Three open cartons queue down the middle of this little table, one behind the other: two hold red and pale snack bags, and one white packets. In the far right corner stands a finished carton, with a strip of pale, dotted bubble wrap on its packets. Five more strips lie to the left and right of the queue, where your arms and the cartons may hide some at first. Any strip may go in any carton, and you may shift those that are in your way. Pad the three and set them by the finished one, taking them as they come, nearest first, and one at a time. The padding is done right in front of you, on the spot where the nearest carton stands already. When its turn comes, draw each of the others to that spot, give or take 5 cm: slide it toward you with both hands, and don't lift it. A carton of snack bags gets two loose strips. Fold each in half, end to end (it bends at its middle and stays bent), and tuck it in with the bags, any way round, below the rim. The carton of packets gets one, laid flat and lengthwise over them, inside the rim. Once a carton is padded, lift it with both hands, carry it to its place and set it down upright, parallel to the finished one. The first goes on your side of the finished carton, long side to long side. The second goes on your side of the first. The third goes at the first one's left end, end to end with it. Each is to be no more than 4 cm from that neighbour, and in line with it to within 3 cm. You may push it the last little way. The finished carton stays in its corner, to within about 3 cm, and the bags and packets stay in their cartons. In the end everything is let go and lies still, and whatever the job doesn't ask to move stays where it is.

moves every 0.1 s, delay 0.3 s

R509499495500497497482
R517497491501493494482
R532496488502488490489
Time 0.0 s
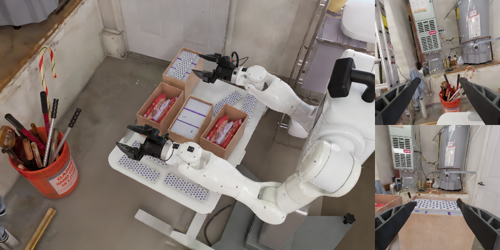C555 R506759513409503541541498591084e632770441 L439753415408501539538518591085e569765356

R542498485503485486500
R548499486504484484500
R548502486503483484500
R545505489503483484500
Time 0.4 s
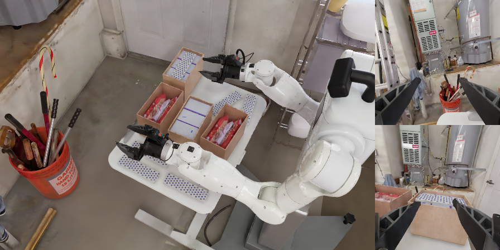C555 R514759508405514528528494596067e640769445 L439753415408501539538518591085e569765356

R543508491504483483500
R537514493504482483500
R532518495504482483500
R525526499503483483500
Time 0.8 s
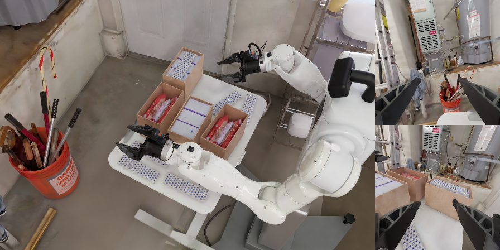C555 R532760501406535505500487599067e657765458 L439753415408501539538518591085e569765356

R520530500503483483500
R516535501502482483500
R512536502502482483500
R510537504503483483500
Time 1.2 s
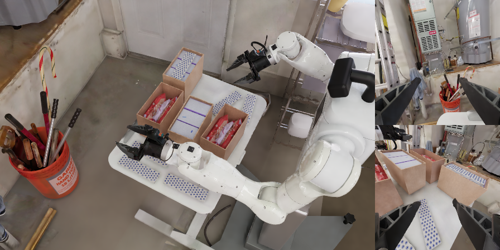C555 R544768498419556483471487595067e665755475 L439753415408501539538518591085e569765356

R510537503503482483500
R508529502502486487500
R505522503502490490500
R501511501501494495500e490489513
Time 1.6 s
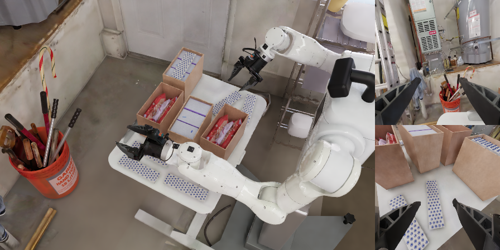C555 R550783498441574467446494584067e662745490 L439753415408501539538518591085e569765356

R499503501e497491508
R500500502
hold
hold
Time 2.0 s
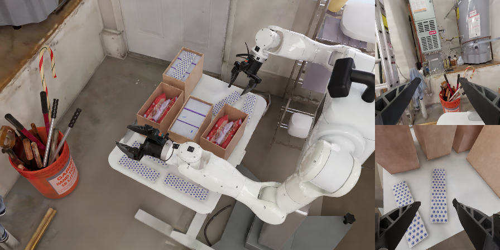C555 R552791499454580462435500576067e656740497 L439753415408501539538518591085e569765356

hold
R495507498
R490515495
R490523493499501500500
R492525493
R496523496e496505498
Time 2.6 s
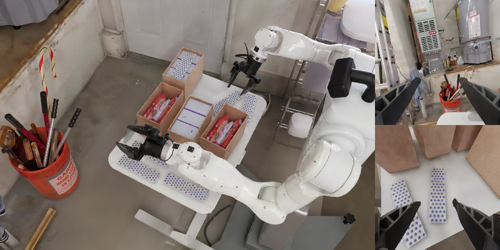C555 R551793499455581462435499576067e655740497 L439753415408501539538518591085e569765356

R498520498e497502499
R500511500
R500504500
hold
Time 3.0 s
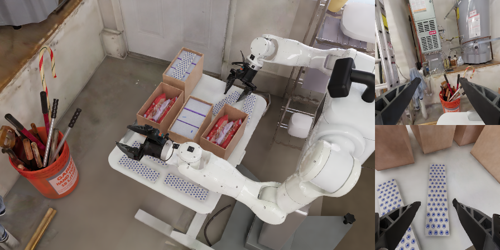C555 R548802497454580462436500577067e653743495 L439753415408501539538518591085e569765356

hold
hold
R500500499500500500467
R500500499500500500467
R500500500500500500479
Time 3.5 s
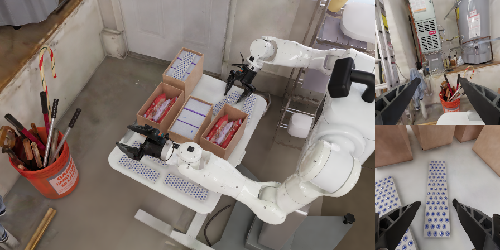C555 R548803497454580462436500577067e652743495 L439753415408501539538518591085e569765356

R500500500500500500489
R500500499500500500489
R500500499500500500489
R500490500500499500490
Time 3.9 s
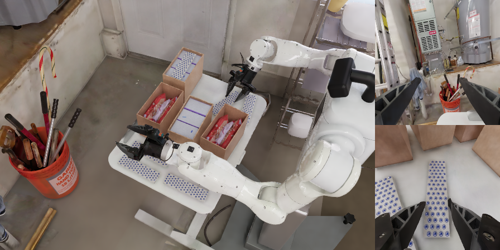C555 R548803497454580462436500577046e652743496 L439753415408501539538518591085e569765356

R501481500
R500463500501496500490
R500451499501495501490
R504442491501492502490
R510441481501490501490e509467518
R515444471502489501490e512463517
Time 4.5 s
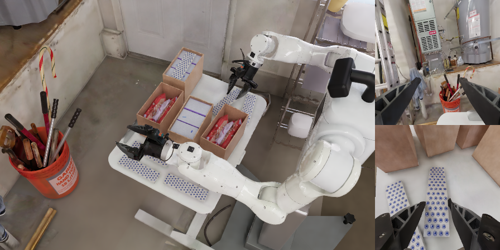C555 R549794496457581460433501574046e653740498 L439753415408501539538518591085e569765356

R519450468503488500490
R520457466501488500490
R517460469501489501490e508469509
R513471478501492501490e507469509
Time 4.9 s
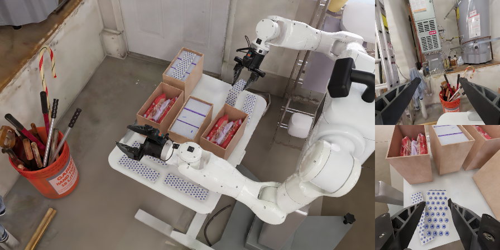C555 R553772487461580455424500565046e656728504 L439753415408501539538518591085e569765356

R510481487502494500490
R505491493
R501496497e501493502
Re501494501
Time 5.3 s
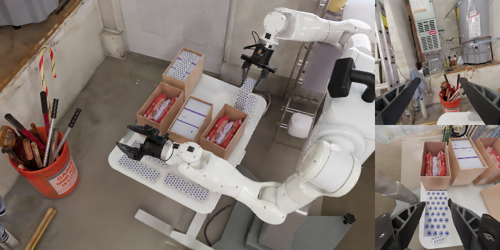C555 R559758476467580450416499554046e659719507 L439753415408501539538518591085e569765356

hold
hold
hold
R495500492
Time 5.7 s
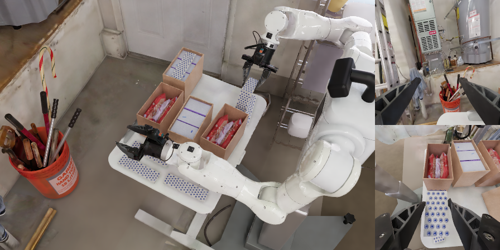C555 R560757474468581450415499552046e658717508 L439753415408501539538518591085e569765356

R489500484
R482500470
R477499463499500501490e471516502
R475500458e467514501
R475503460
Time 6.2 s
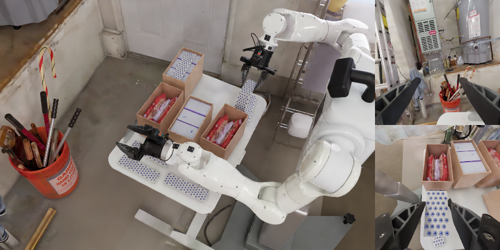C555 R557757471468581451415499553046e655720508 L439753415408501539538518591085e569765356

R475505459
R475507458
R477509460
R478511462e466510492
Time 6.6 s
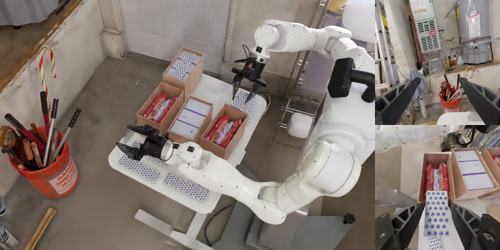C555 R547759456468581451416499554046e642727507 L439753415408501539538518591085e569765356

R479512465e469508492
R482514468
R482514470
R482515470
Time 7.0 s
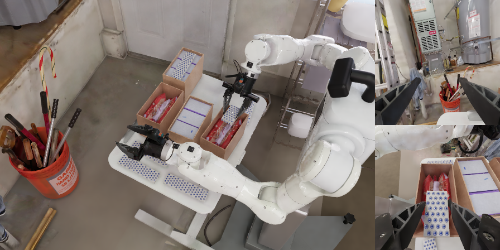C555 R538763441467580450416499554046e628734504 L439753415408501539538518591085e569765356

R485514474e477484503
R488514479e480482504
R491513489
R493511488
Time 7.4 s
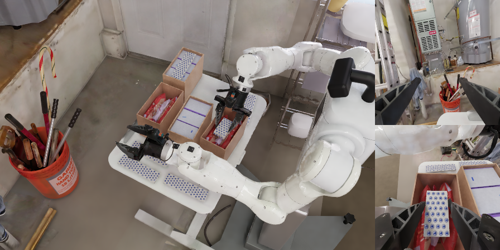C555 R530768428467580449415499553046e618737500 L439753415408501539538518591085e569765356

R496506493
R499503497
hold
hold
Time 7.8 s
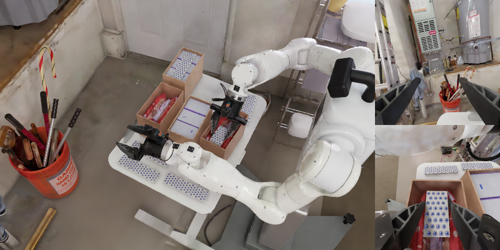C555 R527772423467580450415498553046e613734500 L439753415408501539538518591085e569765356

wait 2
R500501500500501499514
R500501500500501499513
R500501500500500500510
hold
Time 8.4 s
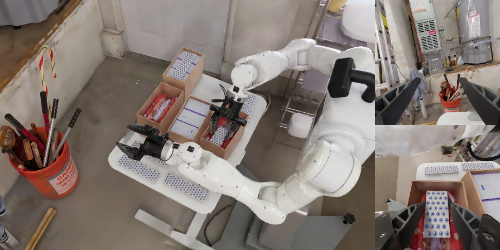C555 R527773423468580450415499553046e612734499 L439753415408501539538518591085e569765356

hold
hold
R501489503
R502478505
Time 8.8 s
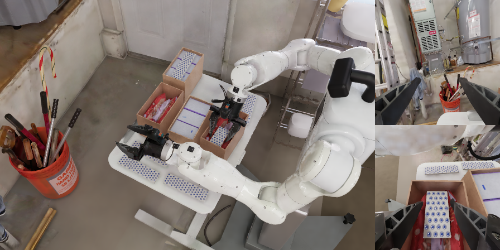C555 R527773422468580450415499553057e612733500 L439753415408501539538518591085e569765356

R507464516e504461521
R513458526502499501500
R523473544502498502500
R533491554501496502500
R538502562501497500500
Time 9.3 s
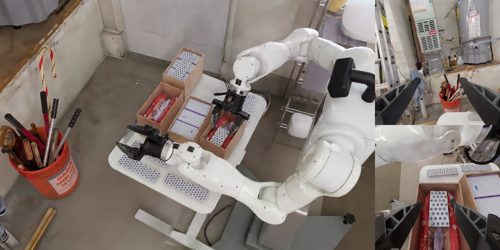C555 R530764426469580449415501553057e615725505 L439753415408501539538518591085e569765356

R539502561501497499500
R538507561501498499500
R537511560501498500500
R535526556501497499500
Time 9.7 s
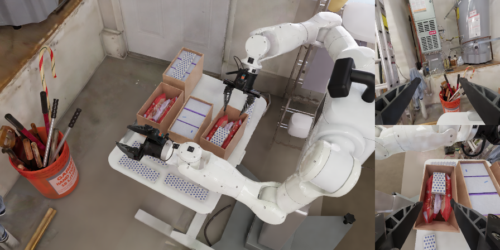C555 R545759449471580448412499547057e637712512 L439753415408501539538518591085e569765356

R532538552500497499500
R530547547500497498500
R529550546500497498500
R527548541499496498500
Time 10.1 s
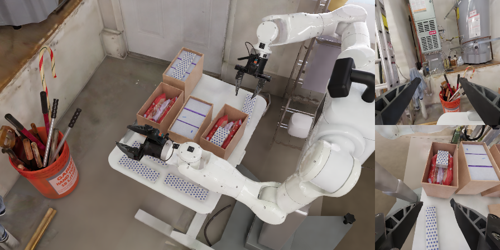C555 R556765469472580447409497542057e652706511 L439753415408501539538518591085e569765356

R525545539500497498500
R518534529
R513524519500499498500
R507512509
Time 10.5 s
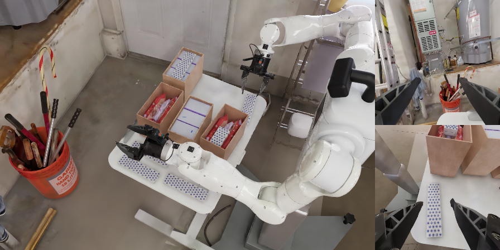C555 R567783487476581446407497536057e657706510 L439753415408501539538518591085e569765356

R503505503
hold
hold
hold
